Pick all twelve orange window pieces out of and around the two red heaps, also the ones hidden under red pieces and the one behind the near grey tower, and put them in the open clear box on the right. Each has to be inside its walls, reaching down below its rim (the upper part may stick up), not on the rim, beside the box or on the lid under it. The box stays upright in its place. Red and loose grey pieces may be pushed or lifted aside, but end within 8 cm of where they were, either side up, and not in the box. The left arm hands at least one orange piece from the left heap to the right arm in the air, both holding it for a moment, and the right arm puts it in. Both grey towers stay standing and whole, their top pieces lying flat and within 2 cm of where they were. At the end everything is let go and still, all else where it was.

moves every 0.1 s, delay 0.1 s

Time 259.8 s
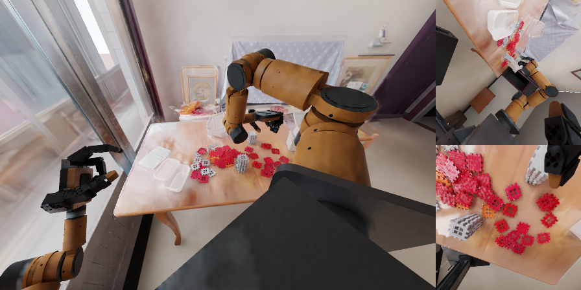C542 R571644429509599491402510517069e518542382 L415590325597498525475490596069e394634202 E462542

R484558444491495498500e479545482
R492543454493497498500e487534486
R497524471496499499500e493520492
R499509489e498507497
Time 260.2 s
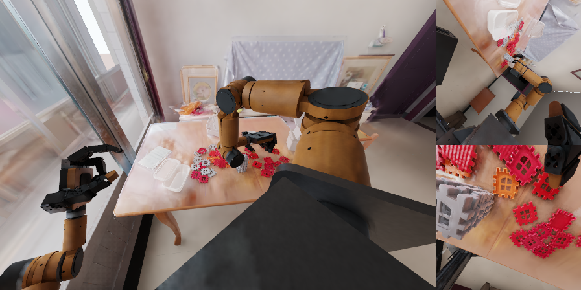C542 R567662410511598482402514511069e510557376 L415590325597498525475490596069e394634202 E462542

R500502498
hold
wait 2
R500505501
R500510501
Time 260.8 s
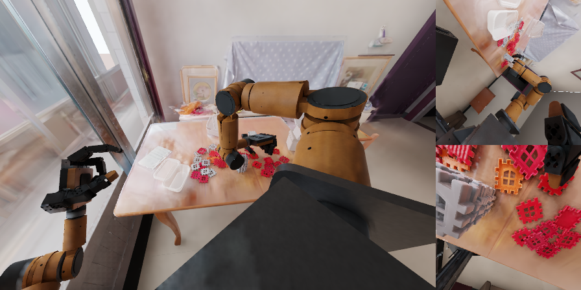C542 R567664410511598482402513511069e510559376 L415590325597498525475490596069e394634202 E462542

R501509500
R501506499
R500504500
R500504500
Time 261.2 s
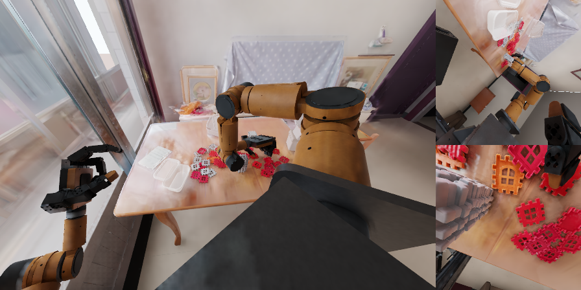C542 R567666410511598482402513511069e510562376 L415590325597498525475490596069e394634202 E462542

R505502502
R511501504
R513500505
R513500505
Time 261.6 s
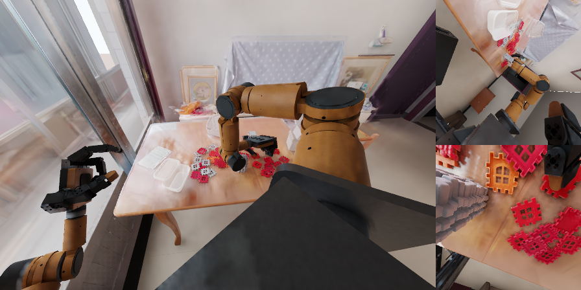C542 R570667412511598482402513511069e511562377 L415590325597498525475490596069e394634202 E462542

R511500504
R511500504
R513500505
R511500504
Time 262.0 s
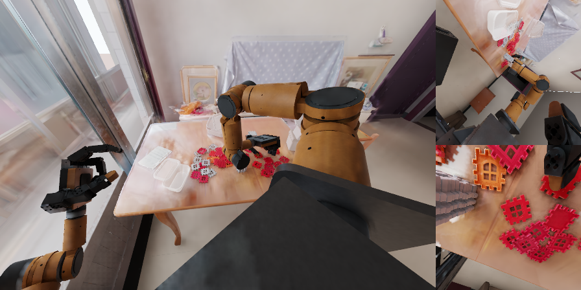C542 R575667414511598482402513511069e512562379 L415590325597498525475490596069e394634202 E462542

R510500504
R512500505
R509500503
R507500502
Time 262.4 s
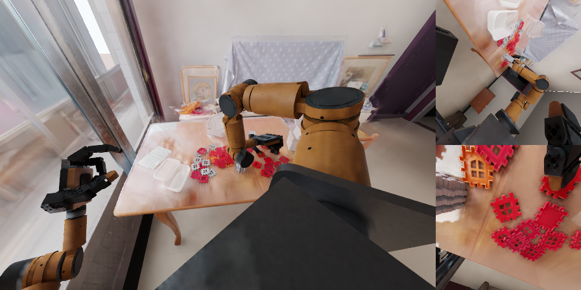C542 R580667415511598482402513511069e514562381 L415590325597498525475490596069e394634202 E462542

R508500503
R506495502
R502489500
R496489503
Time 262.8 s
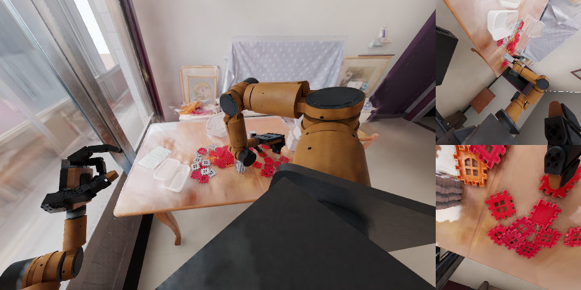C542 R582665416511598481402514511069e514561381 L415590325597498525475490596069e394634202 E462542

R493490507
R493491507
R492491507
R492490507
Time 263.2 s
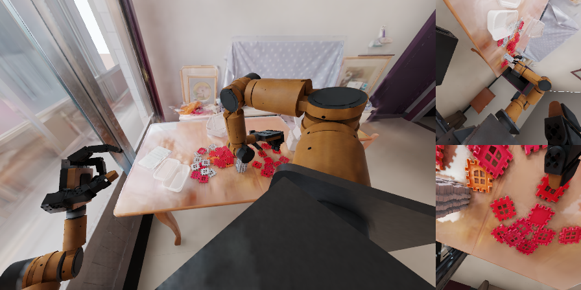C542 R579661419512598481402514511069e514556382 L415590325597498525475490596069e394634202 E462542

R492490507
R495494505
R495494505
R493491506
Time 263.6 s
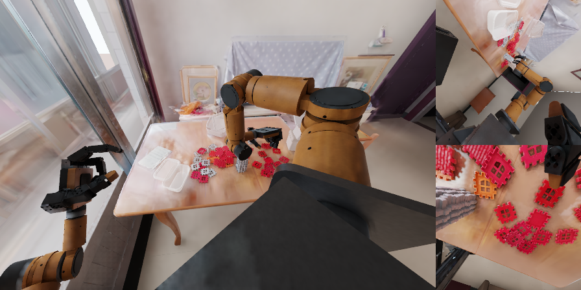C542 R576657421512598481402514511069e515553382 L415590325597498525475490596069e394634202 E462542

R492491507
R493491507
R493491506
R492491507
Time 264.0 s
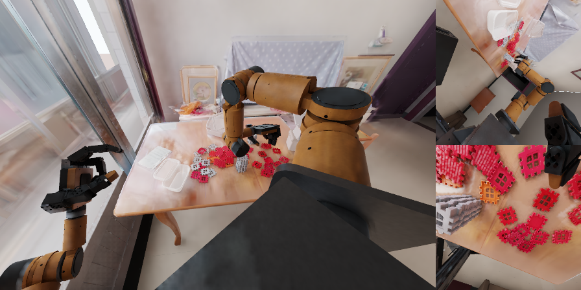C542 R573653424512598481402514511069e516549383 L415590325597498525475490596069e394634202 E462542

R494493505
R498491502
R500488500
R500489500
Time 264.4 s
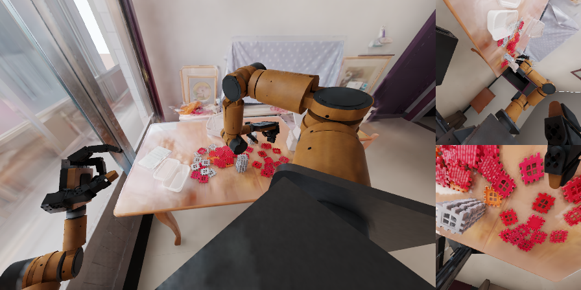C542 R572649425511598481402514511069e516546383 L415590325597498525475490596069e394634202 E462542

R500494500
hold
hold
hold
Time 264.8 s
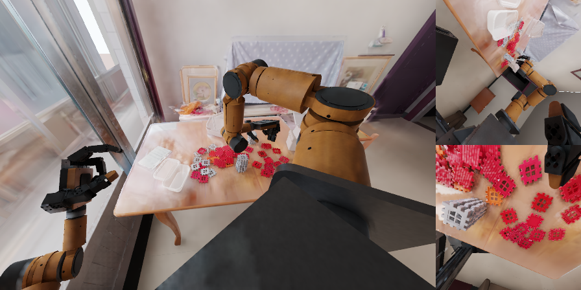C542 R572647425511598481402513511069e516546382 L415590325597498525475490596069e394634202 E462542

R494504499499499499500e498504499
R478513493496498498500e495515498
R463523484493498497500e492526497
R458527475491500496500e491534496
R464526469491503496500e492536495
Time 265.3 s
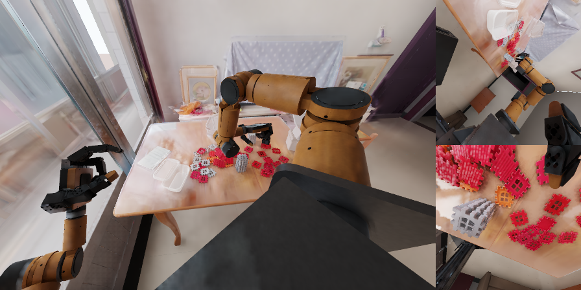C542 R558655419517595472402520508069e514553381 L415590325597498525475490596069e394634202 E462542

R474521469492505496500e494532496
R485513478494504497500e497521497
R495506491e499508499
R499502499
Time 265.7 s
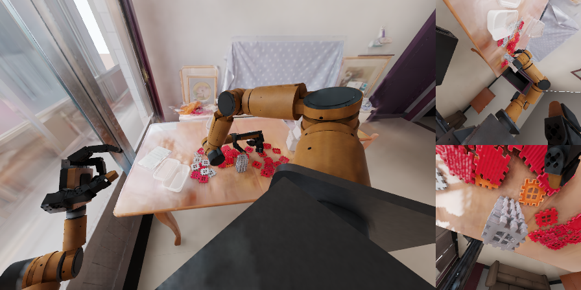C542 R551661410519591464404524511069e512563380 L415590325597498525475490596069e394634202 E462542

hold
hold
hold
R501505499
R501509499
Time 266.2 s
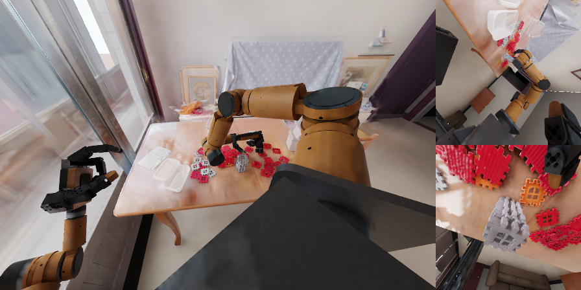C542 R551662410519591464404524511069e512564380 L415590325597498525475490596069e394634202 E462542

R500508499
R500506499
R500506500
R500506500
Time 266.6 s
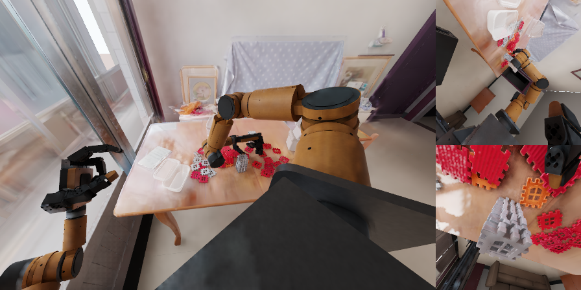C542 R551665410519591464404524511069e512566380 L415590325597498525475490596069e394634202 E462542

R504504500
R509502500
R512501501
R513502501
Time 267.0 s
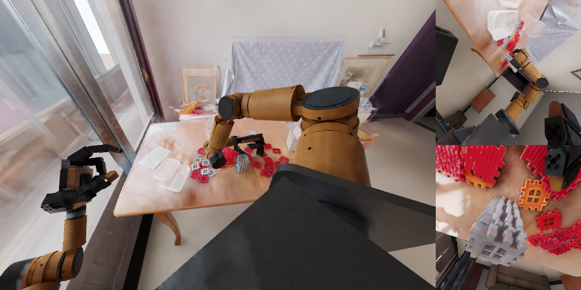C542 R554666410519591464404524511069e513567380 L415590325597498525475490596069e394634202 E462542

R509501500
R509500500
R512501500
R512501499
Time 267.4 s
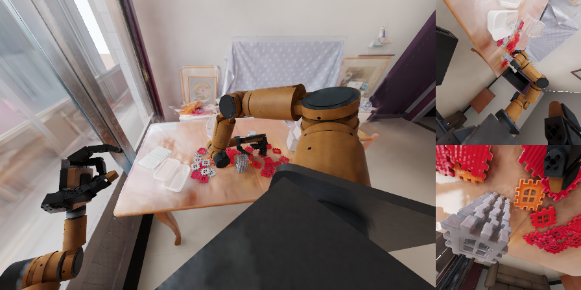C542 R559666410519591464404524511069e514566382 L415590325597498525475490596069e394634202 E462542

R512500498
R513500497
R513500497
R511500494
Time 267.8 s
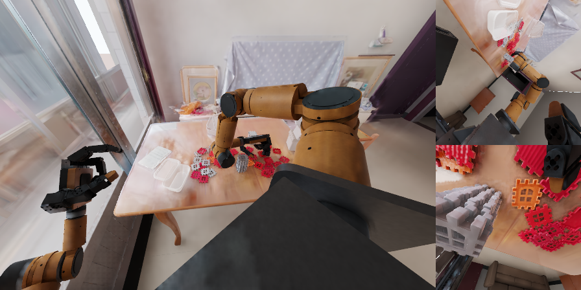C542 R564666409519591464404524511069e514564383 L415590325597498525475490596069e394634202 E462542

R510500491
R509500491
R507500489
R506500487
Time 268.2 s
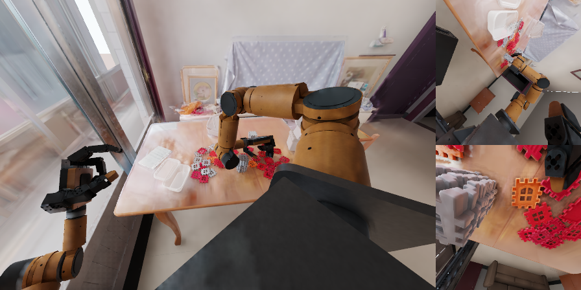C542 R568666405519591464404524511069e514563383 L415590325597498525475490596069e394634202 E462542

R504500489
R503500489
R503501487
R502501491
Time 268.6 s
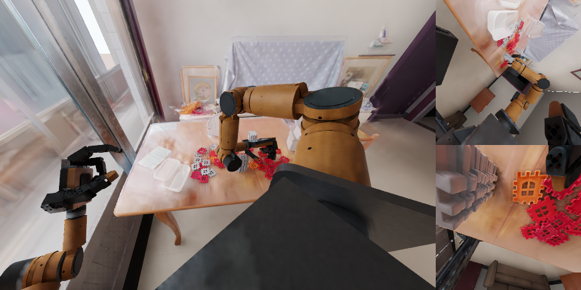C542 R570666400519591464404524511068e514563382 L415590325597498525475490596069e394634202 E462542

R502500492
R502500490
R501494494
R500489498
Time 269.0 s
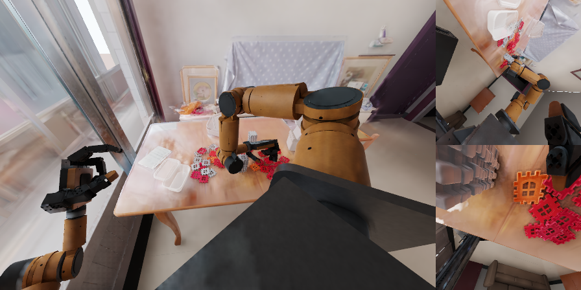C542 R571665397519591463404524511069e513562381 L415590325597498525475490596069e394634202 E462542

R499493500
R496494503
R494491506
R492490507
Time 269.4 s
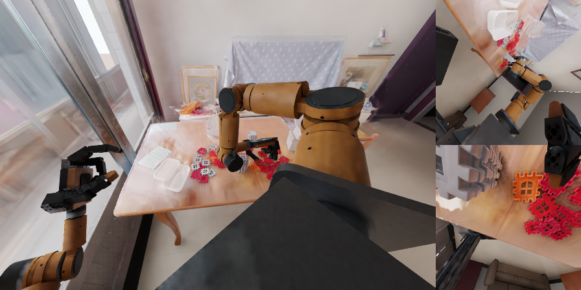C542 R569661398519591463404525511070e513558381 L415590325597498525475490596069e394634202 E462542

R492490506
R492491506
R492491506
R492490506
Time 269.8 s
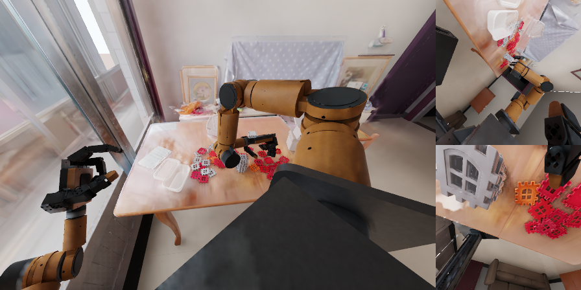C542 R566657400519591463404524511070e513555382 L415590325597498525475490596069e394634202 E462542

R492490507
R492491507
R492491506
R492490506
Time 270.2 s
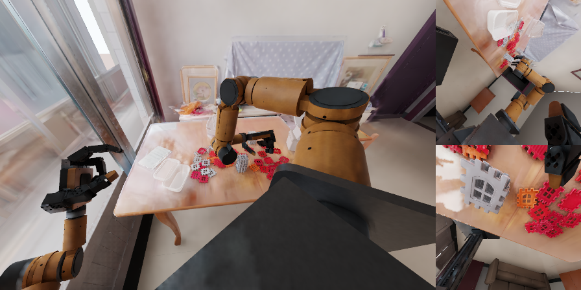C542 R563653403519591463404525511070e514551382 L415590325597498525475490596069e394634202 E462542

R492490506
R493491506
R493491506
R492490507
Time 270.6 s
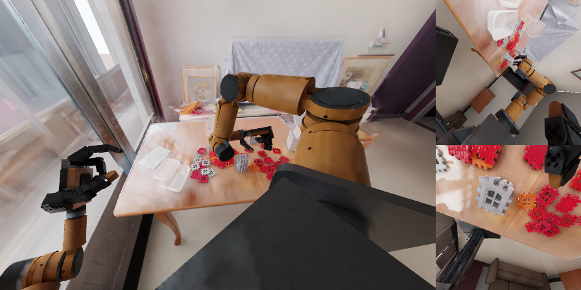C542 R560649406519591463404525511070e515548382 L415590325597498525475490596069e394634202 E462542

R492490507
R492491506
R492491506
R495489504
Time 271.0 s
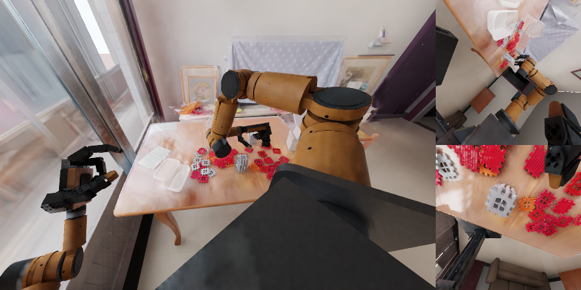C542 R556644408519591463404525511070e515545382 L415590325597498525475490596069e394634202 E462542

R499487501
R500488500
R500494500
hold
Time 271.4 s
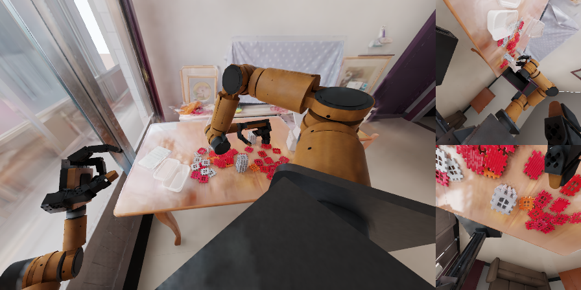C542 R556640408519591463404524511070e516542382 L415590325597498525475490596069e394634202 E462542

hold
hold
R502506494499503500500e499506501
R508523478496511499500e498522505
R514539461492519498500e498539508
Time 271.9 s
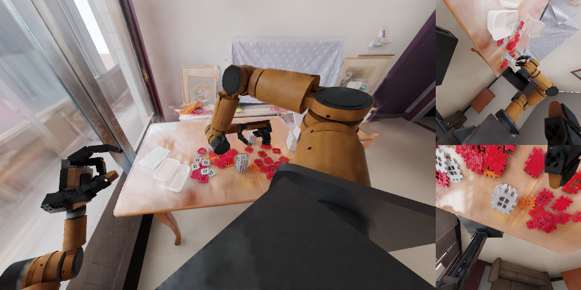C542 R558644404516590460405525518069e516547383 L415590325597498525475490596069e394634202 E462542

R516546451491523498500e500547509
R513542453492522498500e502544507
R508527468494515499500e503530504
R503511488498506500500e501511502
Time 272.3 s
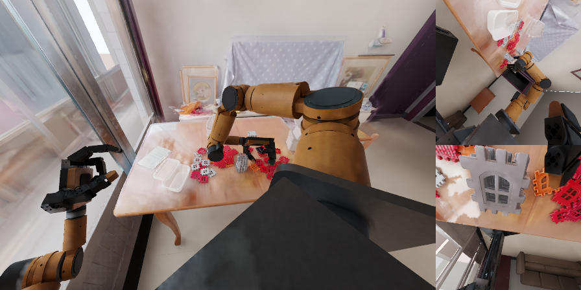C542 R563661386504584446414531542069e516561386 L415590325597498525475490596069e394634202 E462542

R500502498
hold
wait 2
R500504500
R500508500
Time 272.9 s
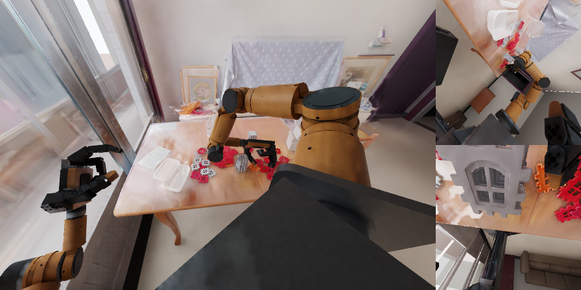C542 R563662385503584446415530542069e516564386 L415590325597498525475490596069e394634202 E462542

R500508500
R500506500
R500505499
R500505499
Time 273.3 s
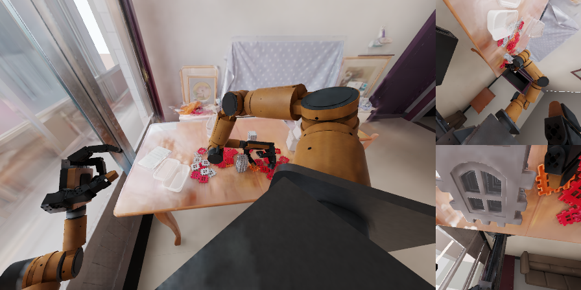C542 R563664385503584446415531542069e516566385 L415590325597498525475490596069e394634202 E462542

R498503504
R496501508
R494501510
R494501511
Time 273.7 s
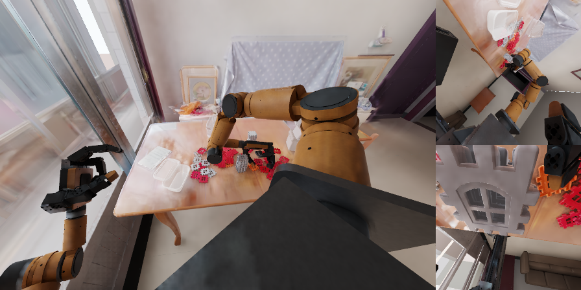C542 R561665388503584446415531542069e516568385 L415590325597498525475490596069e394634202 E462542

R496501507
R496500507
R494500511
R495501510
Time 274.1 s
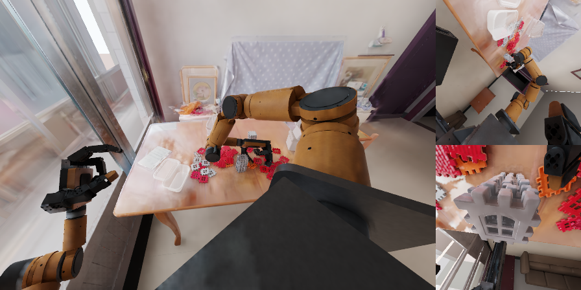C542 R559665392503584446415531542069e517570385 L415590325597498525475490596069e394634202 E462542

R495501509
R494500511
R495501511
R496501511
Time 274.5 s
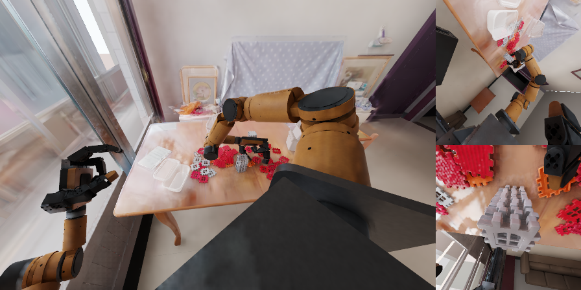C542 R557665397503584446415531542069e517573385 L415590325597498525475490596069e394634202 E462542

R496500513
R496500512
R499501512
R502501513
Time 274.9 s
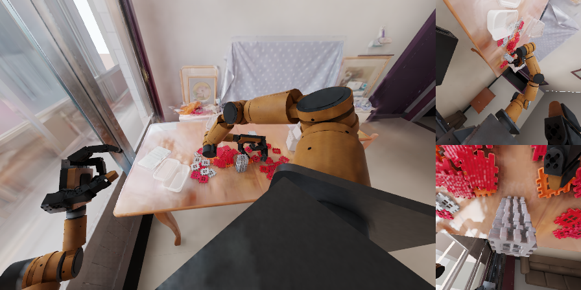C542 R555665402503584446415531542069e518577385 L415590325597498525475490596069e394634202 E462542

R502501510
R504501509
R507500511
R505500507
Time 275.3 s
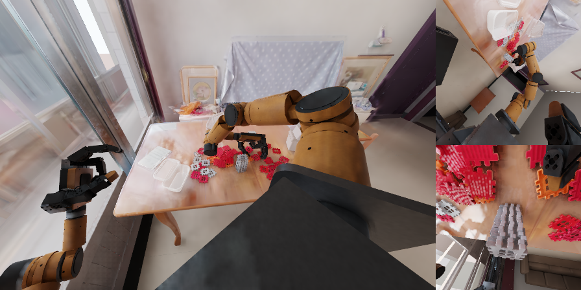C542 R557665407503584446415531542069e519579386 L415590325597498525475490596069e394634202 E462542

R504500505
R505500507
R504494505
R501488501
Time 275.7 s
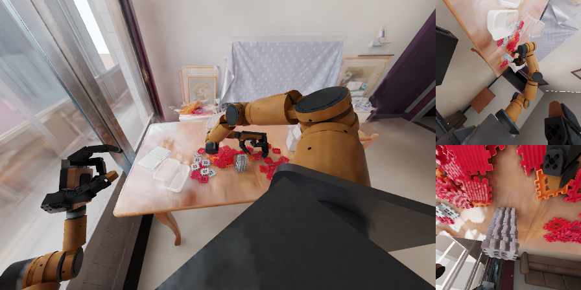C542 R559664409503584446415531542069e520578387 L415590325597498525475490596069e394634202 E462542

R500492500
R500494505
R501491509
R501490509
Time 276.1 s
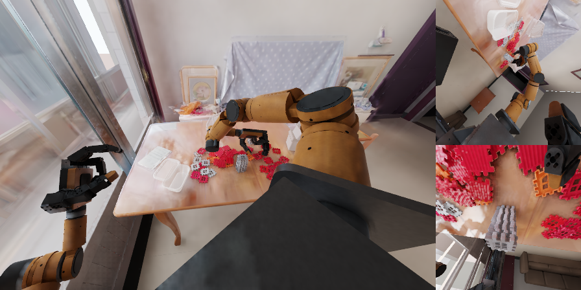C542 R559660411503584446415531542069e521575389 L415590325597498525475490596069e394634202 E462542

R500490509
R500490510
R501490509
R501490509
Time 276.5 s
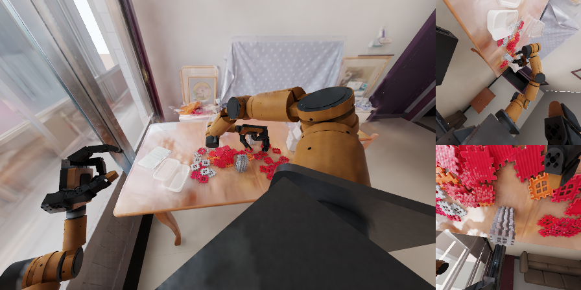C542 R559656414503584446415531542069e521572390 L415590325597498525475490596069e394634202 E462542

R501490509
R501490509
R500490510
R500490510
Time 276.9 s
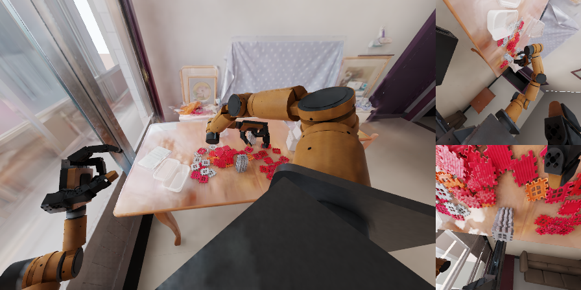C542 R560652419503584446415531542069e522570392 L415590325597498525475490596069e394634202 E462542

R501491509
R501489505
R500487501
R500488500
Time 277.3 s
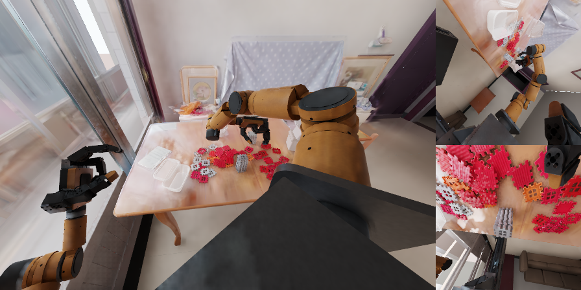C542 R560647421503584446415531542069e523567393 L415590325597498525475490596069e394634202 E462542

R500494500
hold
hold
hold
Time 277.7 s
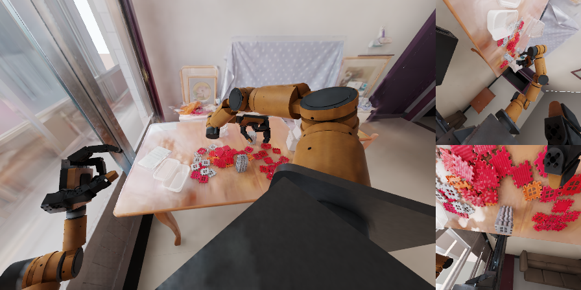C542 R560645421503584446415531542069e523565392 L415590325597498525475490596069e394634202 E462542

R500504500501498499500e498501498
R500513498504495499500e493504492
R501523494507492499500e488505486
R504528492509490498500e486507482
R509528491511490497500e485509479
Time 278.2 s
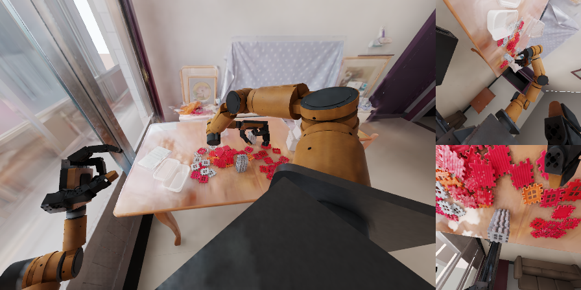C542 R561655419510589456411528536069e519567388 L415590325597498525475490596069e394634202 E462542

R513523492512491497500e485509478
R515517494511492498500e487507479
R514510497510494499500e490504483
R509504498506497499500e494502489
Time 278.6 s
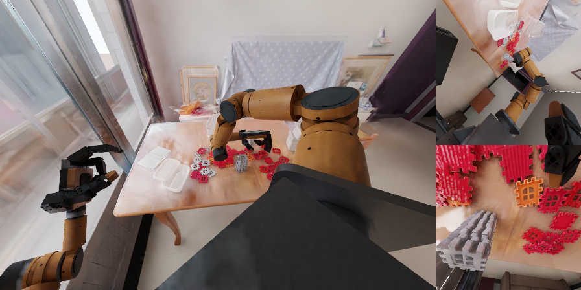C542 R567663417516595475408524531069e514570380 L415590325597498525475490596069e394634202 E462542

R503501499e498501496
hold
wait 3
R500505501
R500509502
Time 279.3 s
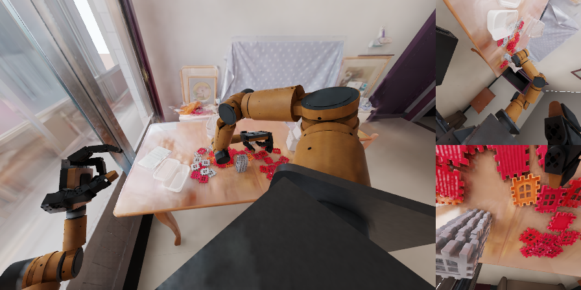C542 R567664417517596476408524531069e513571379 L415590325597498525475490596069e394634202 E462542

R500508501
R500505499
R503502494
R505501490
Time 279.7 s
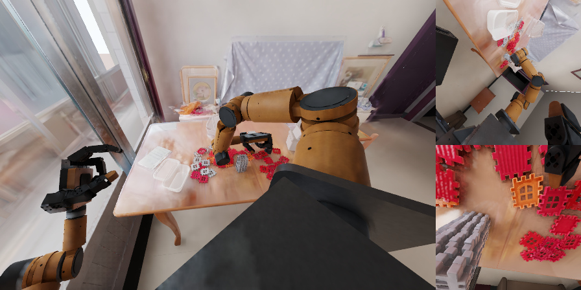C542 R568666416517596476408524531069e513573378 L415590325597498525475490596069e394634202 E462542

R505500488
R505500488
R505500488
R505500488
